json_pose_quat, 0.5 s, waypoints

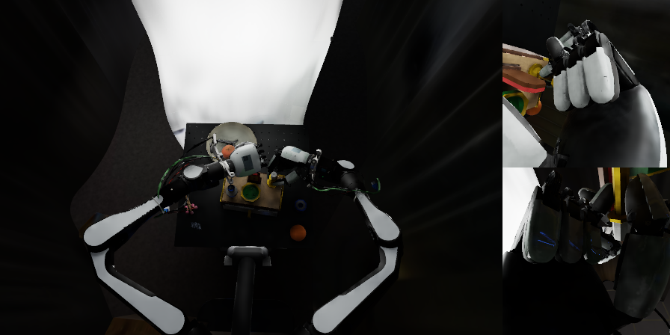R 438 -63 116, -62 78 -10, -78 -62 0, 12, tips 41 89 66, 43 55 74, 23 76 1, 39 72 -12, 53 71 -25. L 499 27 149, 12 -20 -97, 26 -94 22, 61, tips 32 -115 78, 35 -31 87, 15 -76 10, 30 -76 -4, 44 -76 -15. Camera 64 6 1184, 37 0 -93, 3 -100 1
{"right": {"position": [0.438, -0.063, 0.116], "rotation": [0.290, -0.668, 0.324, 0.604], "gripper": 0.012, "thumb": [0.041, 0.089, 0.066], "index": [0.043, 0.055, 0.074], "middle": [0.023, 0.076, 0.001], "ring": [0.039, 0.072, -0.012], "little": [0.053, 0.071, -0.025]}, "left": {"position": [0.499, 0.027, 0.149], "rotation": [0.108, 0.984, 0.137, 0.046], "gripper": 0.061, "thumb": [0.032, -0.115, 0.078], "index": [0.035, -0.031, 0.087], "middle": [0.015, -0.076, 0.010], "ring": [0.030, -0.076, -0.004], "little": [0.044, -0.076, -0.015]}}

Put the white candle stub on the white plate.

{"right": {"gripper": 0.000}, "left": {"position": [0.454, -0.035, 0.196], "rotation": [0.106, 0.954, 0.279, 0.005], "gripper": 0.043, "thumb": [0.032, -0.110, 0.077], "index": [0.036, -0.037, 0.086]}}
